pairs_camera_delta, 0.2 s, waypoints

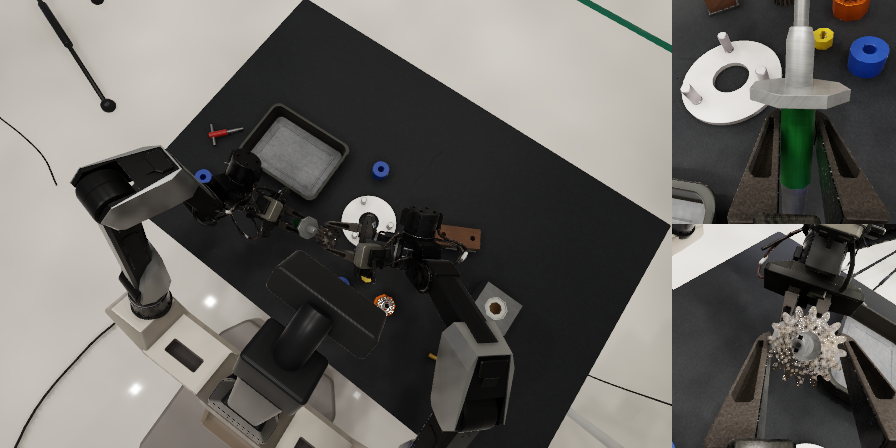R -13 26 685, -95 -21 23, 18 -97 -15, 43. L -72 5 768, 86 42 27, -43 90 -4, 18. Camera 855, 0 -22 -98

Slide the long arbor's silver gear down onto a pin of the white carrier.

R: position x=+4 y=+1 z=-4 rotation rx=+0.1 ry=-0.2 rz=+0.0 grip=-43 | L: rotation rx=+0.1 ry=+0.1 rz=+0.0 grip=-18
